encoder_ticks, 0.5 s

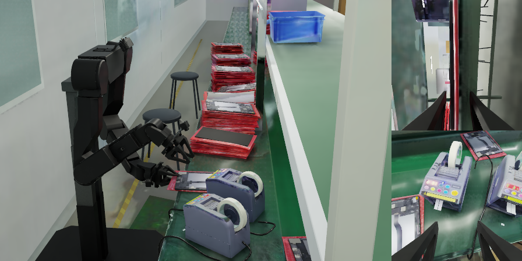R joints 1 9 -4 -126 -3 -11 73, 380 -281 202, 78 -15 -61, -19 -98 0, 52. L joints -10 -2 -45 72 -94 26 -31, 299 -46 1, 96 -28 -3, -3 1 -100, 31. Camera 544 -1771 857, -9 94 -34, 100 9 0
2064,2148,2006,610,2010,1928,2880,52,1940,2020,1534,2863,974,2339,1690,31

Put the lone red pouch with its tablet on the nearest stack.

2064,2148,2006,611,2010,1928,2880,52,1947,2019,1539,2867,980,2333,1692,0
